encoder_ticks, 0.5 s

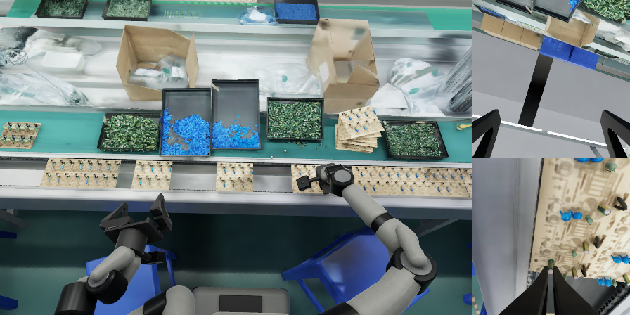R joints -72 54 -75 -89 -11 19 -72, 487 -290 11, 4 -17 -98, 98 19 0, 5. L joints 32 75 126 -135 21 -46 -84, 277 255 380, 93 3 -37, -15 94 -30, 90. Camera 42 46 1064, 47 0 -88, 3 -100 2
1229,2658,1200,1031,1923,2261,1231,5,2408,2901,3486,511,2286,1523,1089,90

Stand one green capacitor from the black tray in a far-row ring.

1223,2610,1269,1130,1931,2238,1166,0,2408,2901,3486,511,2286,1523,1089,89
